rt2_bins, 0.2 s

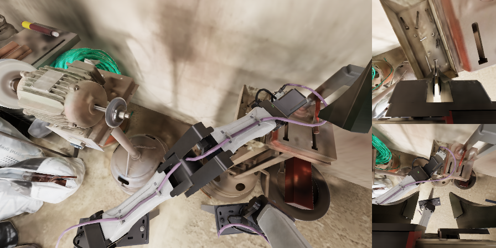R 163 -288 1355, 69 -14 -71, -20 -98 -1, 87. L 321 -331 1019, 47 -44 -77, -69 -72 -1, 5. Camera 60 8 1552, 46 -7 -88, -8 -100 4

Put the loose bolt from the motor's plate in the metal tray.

0 128 128 128 128 128 128 0 132 124 110 127 128 128 255
